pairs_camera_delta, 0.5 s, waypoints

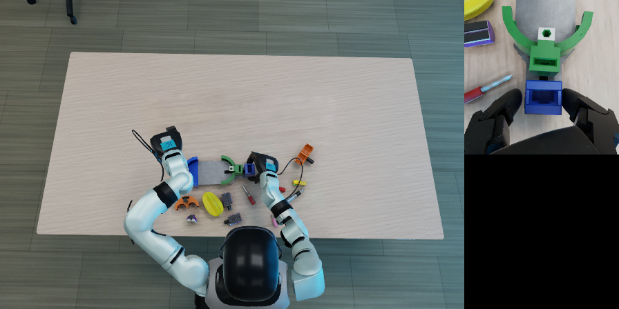R 65 59 1189, -52 28 81, -7 -96 29, 45, tips -13 54 128, -13 108 126, -47 42 56. L -178 -5 987, -2 31 95, -16 -94 30, 94, tips 19 25 124, 20 136 130, 46 40 54. Camera 1200, 1 -30 -95

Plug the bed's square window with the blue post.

R: position x=+6 y=-9 z=-24 rotation rx=+1.0 ry=-0.1 rz=-0.9 grip=+9 thumb thumb_x=+0 thumb_y=-1 thumb_z=+0 index index_x=+0 index_y=+1 index_z=+0 | L: position x=+0 y=+0 z=+0 rotation rx=+0.0 ry=+0.0 rz=-0.1
